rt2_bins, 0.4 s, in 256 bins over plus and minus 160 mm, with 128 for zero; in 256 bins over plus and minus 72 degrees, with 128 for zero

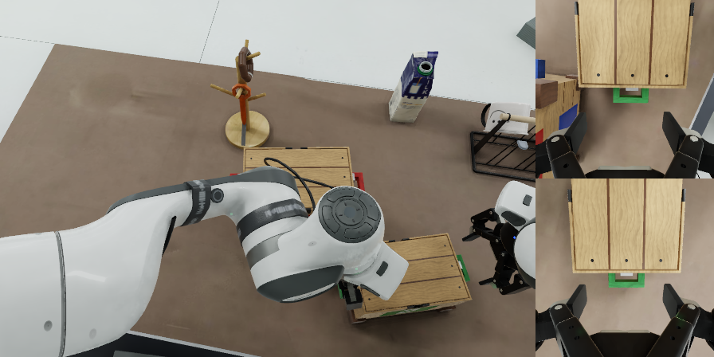R 403 -362 153, -6 18 -98, 95 30 -1, 84. L 334 -111 152, 6 -15 -99, -95 -32 -1, 84. Camera 147 0 880, 44 9 -89, 19 -98 -1

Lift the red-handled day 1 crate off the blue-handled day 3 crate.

0 146 171 189 128 128 124 11 152 174 192 130 129 125 10
